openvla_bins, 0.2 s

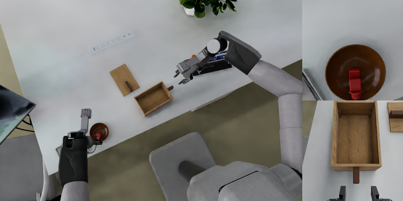R 143 -112 999, -52 47 71, -51 -84 19, 36. L -288 222 1011, 1 24 97, 100 -7 1, 33. Camera 1120, 0 -22 -98

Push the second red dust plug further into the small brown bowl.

128 128 128 129 128 128 136 127 114 140 122 127 122 116
